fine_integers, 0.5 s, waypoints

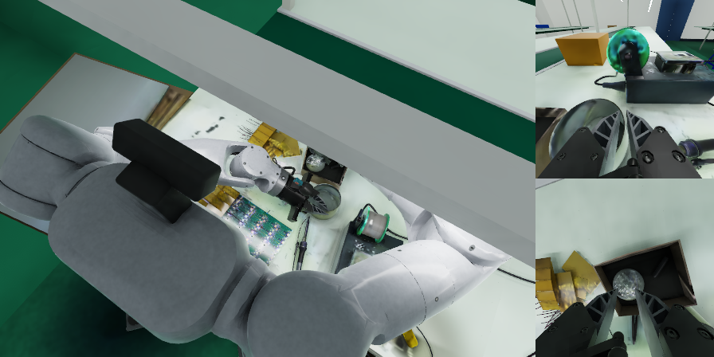R 429 -62 75, 13 10 -99, -18 -98 -12, 23. L 297 -154 56, 18 -86 -48, -98 -20 0, 9. Camera 3 -156 820, 35 22 -91, 53 -85 0
42912,-6181,7539,-30108,2779,-1795,2347,29688,-15439,5598,17575,-14281,10361,904

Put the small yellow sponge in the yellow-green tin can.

42676,-16305,10899,-29642,753,-3516,2410,29409,-13912,7763,17576,-14278,10362,2251
